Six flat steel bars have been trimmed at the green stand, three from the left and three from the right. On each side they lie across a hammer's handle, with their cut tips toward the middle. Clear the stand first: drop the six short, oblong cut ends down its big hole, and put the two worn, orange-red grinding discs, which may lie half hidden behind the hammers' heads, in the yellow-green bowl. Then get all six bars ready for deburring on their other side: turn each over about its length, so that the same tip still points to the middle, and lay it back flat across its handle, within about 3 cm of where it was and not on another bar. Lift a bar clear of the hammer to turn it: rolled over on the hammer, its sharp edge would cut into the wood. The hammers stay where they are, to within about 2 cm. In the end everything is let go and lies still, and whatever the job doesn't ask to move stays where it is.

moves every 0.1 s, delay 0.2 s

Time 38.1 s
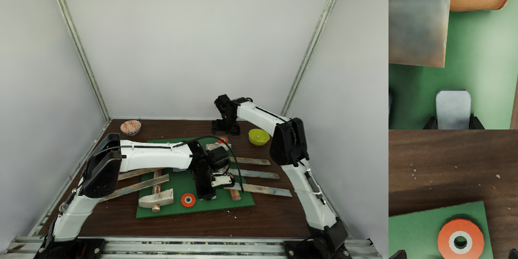C538 R542647422496593536600506496088 L518656338519598504514502401029

R504530495495501495500 L498474500
R504530495495501496500 L498468500
R505530494494501495500 L494463514501500499490
R504529493494501496500 L491463527502500498490
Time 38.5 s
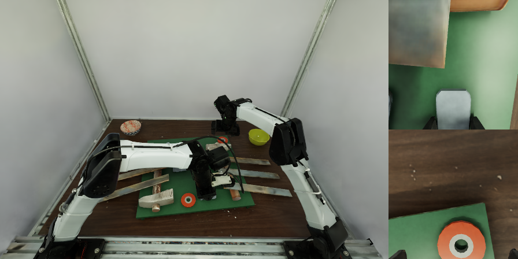C538 R542648422497593536600505495088 L517655338519598504514501401029

R504522494495501497500 L486467534503500498490
R503511495497501498500 L483473543503500498490
R501499499 L483478544503501497490
R500496500 L485480542504502496490
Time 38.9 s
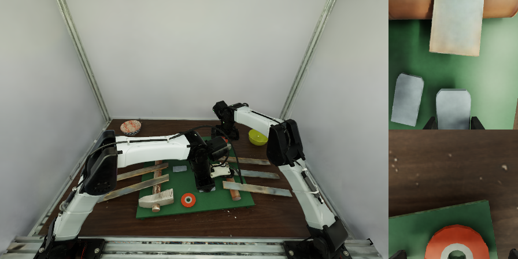C538 R543656421500595531600502494088 L515649346520598506516503401029

R500496500 L487484542504503496490
R500496500 L488487542503504496490
R500496500 L491488543504504495490
R500496500 L492493543503504495490
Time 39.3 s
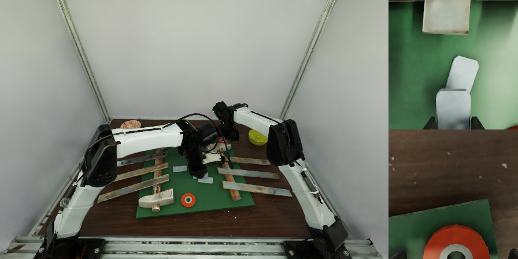C538 R543656421501595531600501494088 L509647360521597510517506402029

R500496500 L490500542502504496490
R500496500 L492501542502504496490
R500496500 L493501544503504495490
R500496500 L494499544503504495490
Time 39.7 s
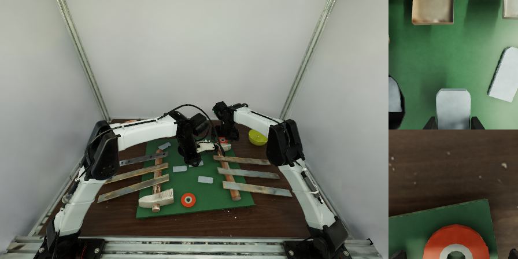C538 R543656420501595531600501494088 L504647374523597512517508402029

R499497502 L495499541503504495490
R499497502 L499498530503504495490
R499497502 L498500522502504496490
R499497502 L500501517501504496490
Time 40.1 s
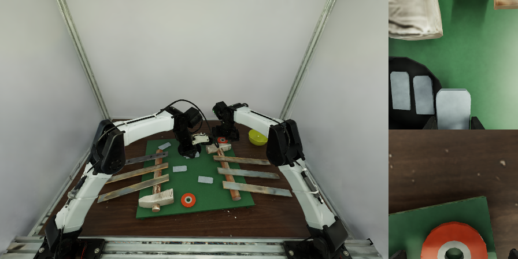C538 R543656420501595530600501494088 L501649386525596515517511402029

R499497502 L502501517501503496490
R499497502 L504501517502503496490
R499497502 L503499515502502496490
R499497502 L502497515502502496490
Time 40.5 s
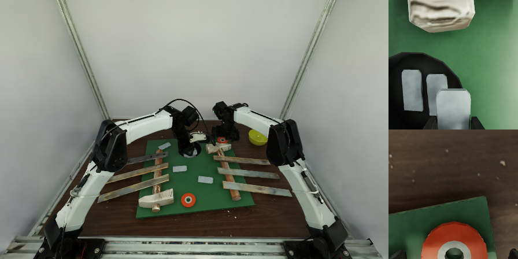C538 R543656420501595530600501494088 L499652392525596515515511402029

R499497502 L503495515502502495490
R499497502 L504495514502502495490
R499497502 L504497513501502495490
R499498502 L504497511501502496490
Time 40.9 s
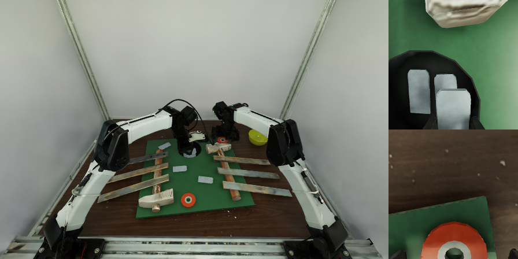C538 R543656420501595530600501494088 L498653395526595516515512402029

R499498501 L505495509501502496490
L505494506501501496490
L505493504501501496490
L506492503501501496490
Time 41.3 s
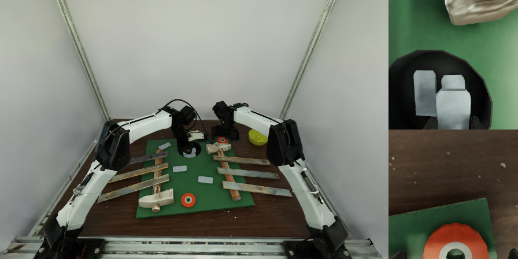C538 R543655421501595531600501494088 L498654397527595516515512402029

L505492503501501496490
L504493503501501497490
L504493503
L503494503
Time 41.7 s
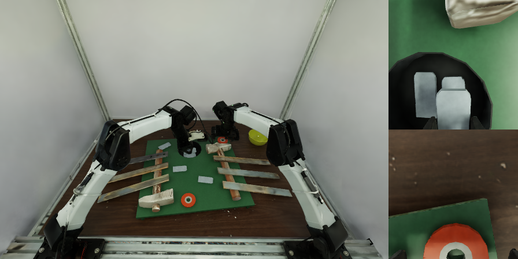C538 R543655421501595531600501494088 L498654397528595516515512402029

L501497501
hold
L499502499
L499502499
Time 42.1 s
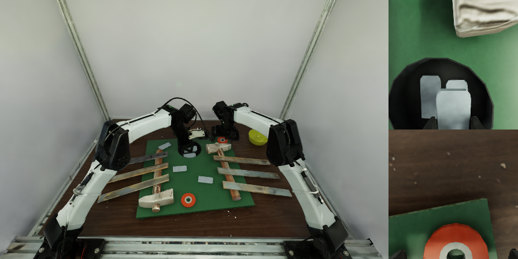C538 R543655421501595531600501494088 L499652398530594517514513402029

L499502499
L499502499
L499502499
L499502499
L499502499
L499502499
R500502500 L499502499499500500534
R500505500 L499502499499500500534
R500505500500500500460 L499502499499500500529
R500505499500500500460 L499502499
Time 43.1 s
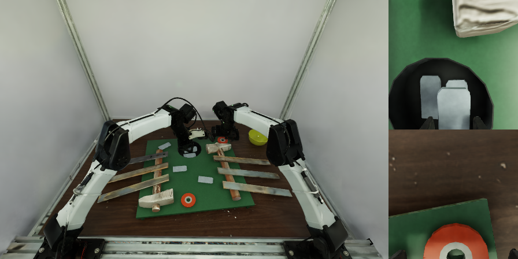C538 R543655421501595531600501494088 L499652398530594517514513402060

R501505498499500499464 L499502499
R502506497499500499483 L499502499
R502505496499500499483 L499502499
R502505496499500499483 L499502499
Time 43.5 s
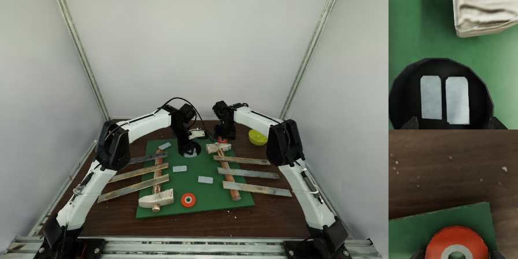C538 R543655421500595532600502494056 L499652398530594517514513402062

R502505497 L496491489498500503500
R502505497 L492479480497500504500
R502505497 L490473476497500505500
R502505497 L485470467496499507500
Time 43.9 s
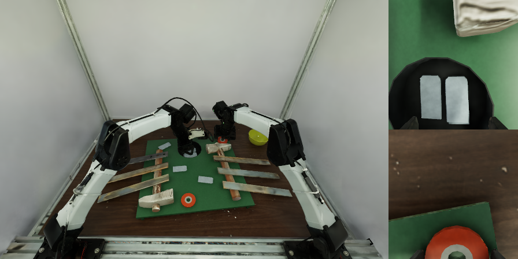C538 R543655422500594533600502494056 L499652397530594515514511402062

R502505497 L483466458496499507500
R502505497 L483466454497499508500
R502492497499500500490 L483471453497499508500
R502478496501500501490 L482479454497498509500
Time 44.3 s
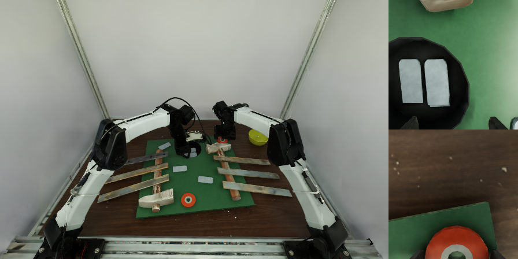C538 R543655422500594533600502494056 L494650387523597508513505401062

R502469496 L481488457497498509500
R514462500502499501490 L483494466498498508500
R525455506503498502490 L488496476500498506500
R529452512505497503490 L492495485502498504500
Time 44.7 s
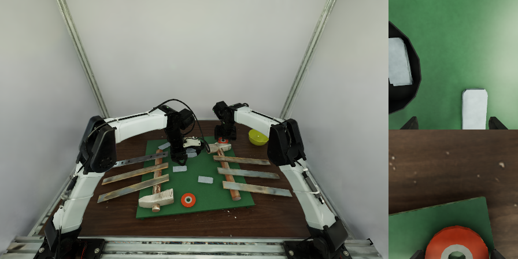C538 R544655419502595530600500494056 L489649374515599502512500401062

R538456515505497503490 L496496492503498502500
R545465516504496503490 L499495497505498500500
R543475513502495502490 L502494501505498499500
R542482512501494502490 L502494502506498499500
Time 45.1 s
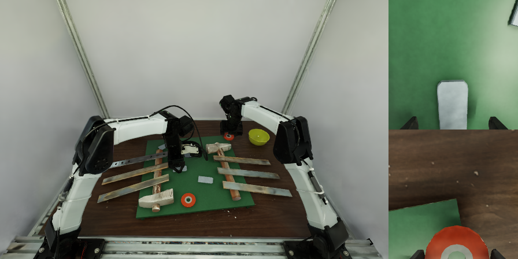C538 R554646422501595532600500495056 L487654370511599498513497401062

R540483514502493502490 L503493503506499498500
R537483512502493502490 L502495501505499499500
R539482514504493503490 L502494501505499499500
R540481515504493503490 L502497501505499500500
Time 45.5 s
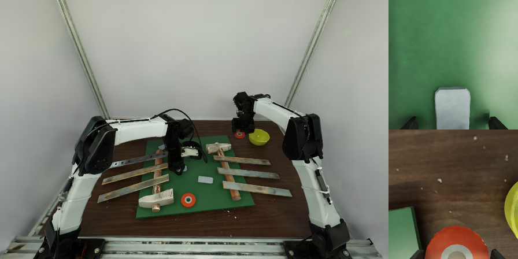C538 R566646424502596529600499497056 L487656370512599499513498401062

R538481515505493503490 L502499501504499500500
R539483518506493503490 L502499501504499500500
R539486518506493503490 L502499501503499500500
R537488517505493503490 L502499501503499501500
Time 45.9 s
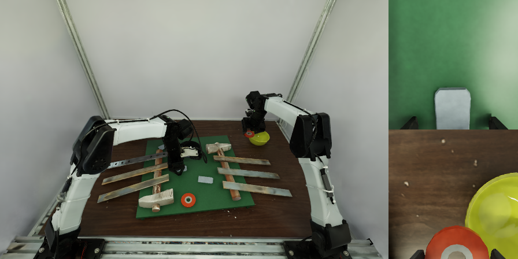C538 R581647426501596527600499501056 L487657370513599501513499401062

R532493517505493503490 L502499500503499501500
R526498516505494503490 L501499500503499501500
R513507515506494503490
R504514513505495503490
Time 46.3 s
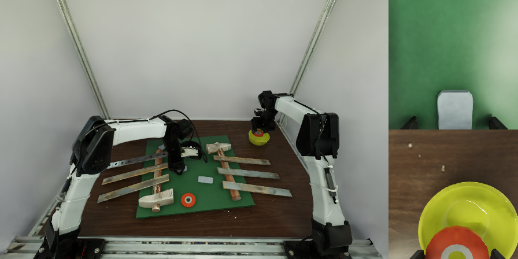C538 R592647428500596527600499504056 L487657371514599502513500401062

R499517510504496503490
R498506513506497503490 L500498499
R498503514506498503490 L500498499
R498503513506499503490 L500498499
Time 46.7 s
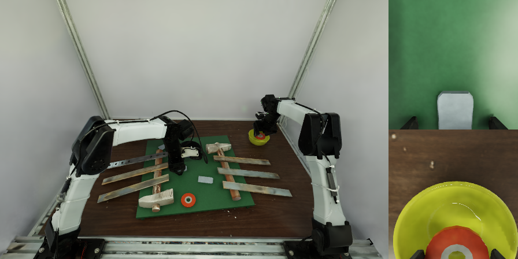C538 R595653428499596526600499507056 L487657371513599504514502401062

R499503512505499503490 L500498499
R499505511505499503490 L500498499
R499503512505499503490 L500498499
R499504511505499503490 L500498499
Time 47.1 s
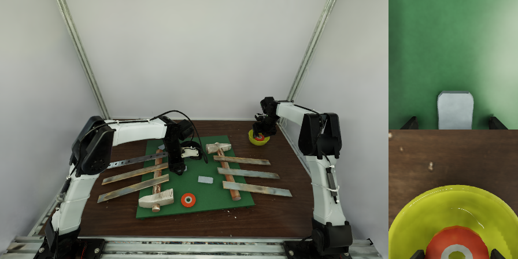C538 R595656428499596527600499507056 L487657371513599504514502401062

R499503511504499503490
R499501511504499503490
R499498511504499503490
R499499510504499503490
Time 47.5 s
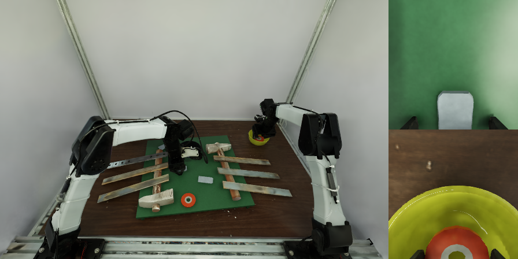C538 R595658428499596528600499507056 L487657371512599504514502401062

R499499510503499503490
R498499509503499503490
R498498509503499503490
R498498509503499503490
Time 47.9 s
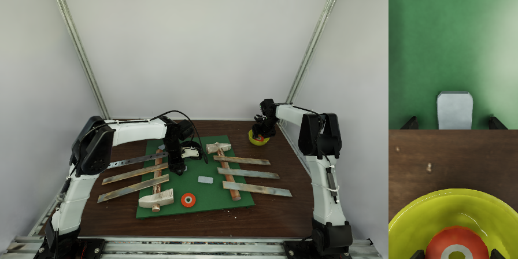C538 R595658429499596529600499507056 L487657371512599504514502401062

R500498508503499502490
R501499506
R502499505
R502500503
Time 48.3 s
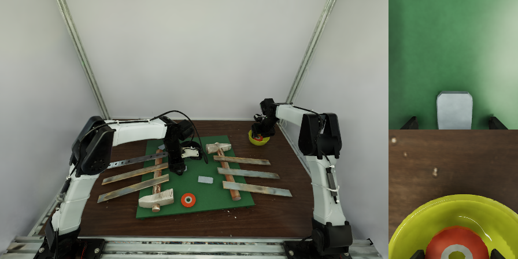C538 R593657430496595530600501508056 L487657371512599504514502401062

hold
hold
hold
hold
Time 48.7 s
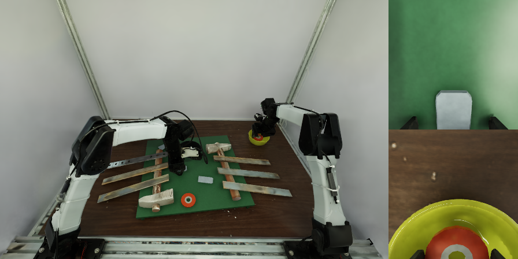C538 R594657431496595532600501509056 L487657370512599504514502401062

hold
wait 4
R500500500499500500514 L500503500
R500500500499500500508 L500505500
R500500499499500500507 L500505500500500500460
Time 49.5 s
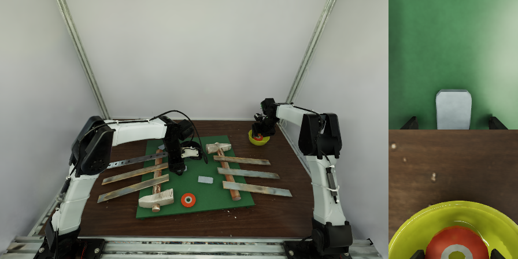C538 R594657431496595532600501509056 L487656370512599504514502401062

R500502496 L501504501500500500460
R501503495 L502504502500500500464
R500503495 L502504502500500500484
R500503496 L502504501500500500484
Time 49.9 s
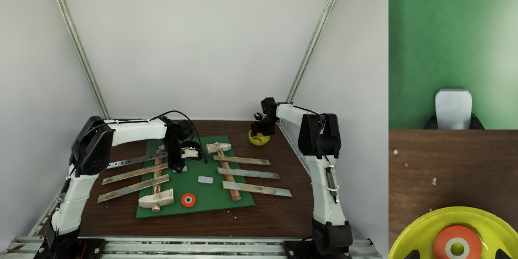C538 R594657432496595532600501509064 L487657370512599503514502401029

R500502497 L502504502500500500484
R500487499 L502503501
R500472500 L502503501
R500458503 L502503501
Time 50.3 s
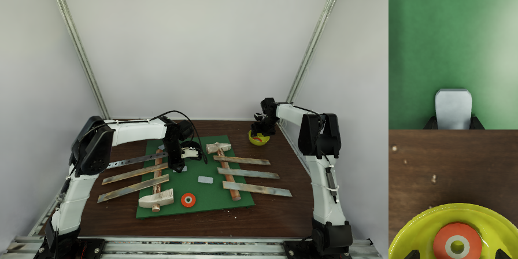C538 R594657431496595531600501509064 L487657370512599503514502401029

R492454495501496499500 L502503501
R484461483498493498500 L502503501
R479471472495490498500 L501503502
R471468467497486498500 L501491501
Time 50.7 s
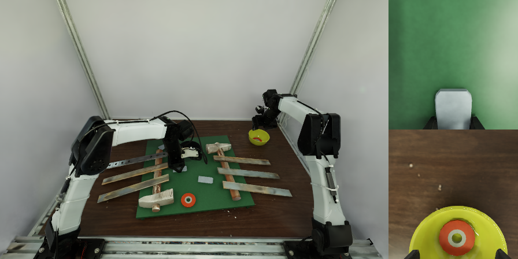C538 R594646432496595532600501510064 L487657370512599503514502401029

R463461467501483498500 L501479501
R460458465503481499500 L501467501
R459462463503480499500 L502467511502500498490
R460470464502480499500 L502472519503500498490
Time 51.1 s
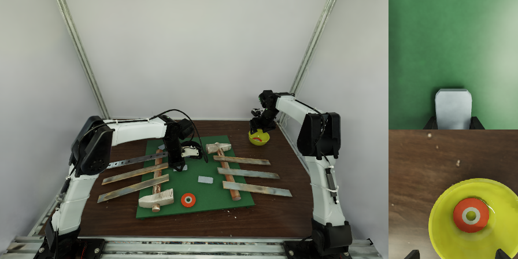C538 R587645424495597525598500521064 L488654371513599505514503401029

R463479464501481499500 L502479526504500497490
R463483463500481499500 L503490534505500497490
R463484462500481499500 L501500540505500497490
R463481464501481499500 L501506542505500497490
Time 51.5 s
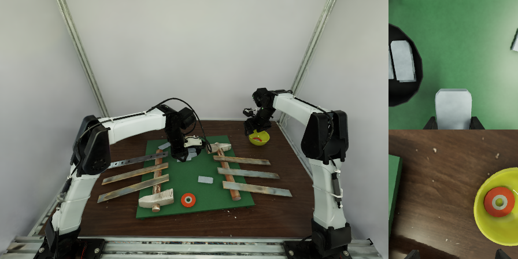C538 R574640413492597522591498540064 L493643378520597512514509401029

R462481463501481500500 L504509544506500496490
R462483462501481500500 L508509546508501494490
R464485462500481500500 L510507547510501493490
R464487461500481500500 L511511547510501492490
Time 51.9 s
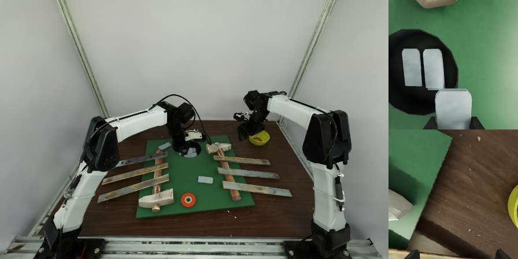C538 R564638405491598519584498554064 L493645389521596516515512402029

R464487461500481500500 L511514546510501492490
R466489460500482500500 L512517545509501492490
R465489460500481500500 L510511533507501493490
R465490460500481500500 L507504522505501494490
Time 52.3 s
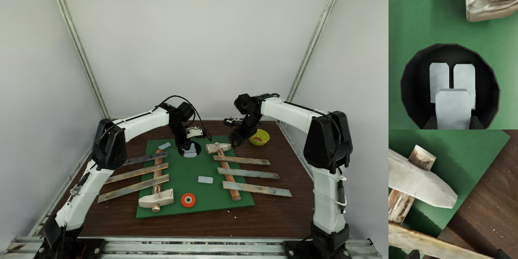C538 R551638393489598514571498571064 L496651402526594524516520403029

R466490461500482500500 L504496512504501495490
R466492460499482500500 L504493509503501496490
R467493460499482500500 L503494507502501496490
R468494460499482500500 L501495506502501497490
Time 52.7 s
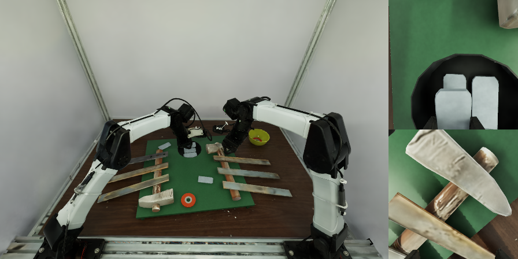C538 R539639383489599511557498582064 L498653406529592526516522404029

R468496460498482500500 L501495506502501497490
R468498459498482499500 L500496505
R469500460498482499500 L499497503
R468505461498482499500 L499498500
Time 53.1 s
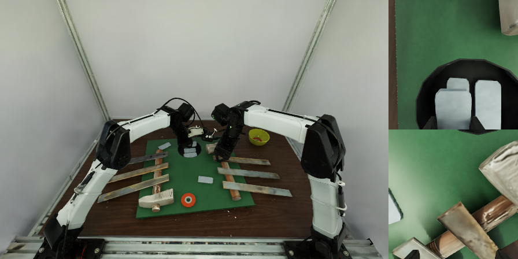C538 R529640373488599507541498591064 L498653407531591527516523404029

R468510463497482499500 L500498499
R469515464497483498500 L500499498
R478514473497487498500 L499499498
R483518480497490499500 L499499498
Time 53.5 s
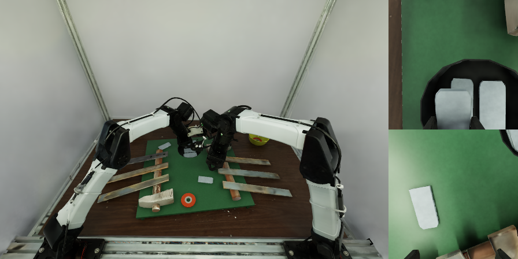C538 R519641362488599504525499597064 L498652408532591528516524404029

R486517485498492500500 L499499498
R489514489499494500500 L500498499
R491520491499496500500 L500497499
R495523491498497500500 L500496500
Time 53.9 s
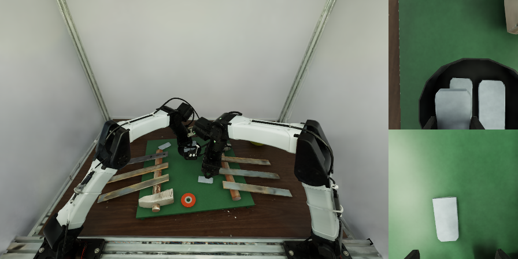C538 R515645358490599502517500599064 L498653407532591527516523404029

R497521493 L499497500
R497519495 L499497500
R496516496 L500497500
R496516495 L500497500
